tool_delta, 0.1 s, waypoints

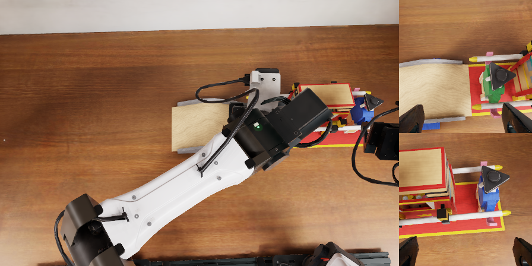R 402 568 235, 3 71 70, 100 0 -5, 78. L 116 544 268, 3 72 69, 100 -3 -2, 64. Camera 793, 0 93 36, 100 0 0

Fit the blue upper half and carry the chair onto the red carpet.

R458473476483492520501 L492421488499493507501
